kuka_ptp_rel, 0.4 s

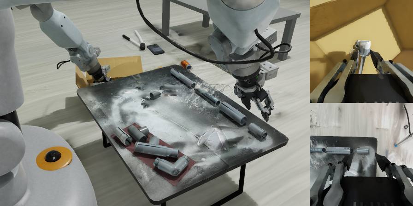R joints 39 53 -98 85 141 -17 37, 633 -212 343, 45 0 -89, -2 -100 -1, 63. L joints 8 -47 91 -30 -151 14 5, 513 557 45, 42 4 -91, 59 -77 24, 32. Camera 28 -651 823, 44 72 -54, 85 -52 0

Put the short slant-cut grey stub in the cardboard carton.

R: GRIP(64.0)
L: PTP_REL {A1 -1.05, A2 2.81, A3 -4.46, A4 -4.43, A5 5.04, A6 0.09, A7 -2.94}
L: GRIP(43.3)
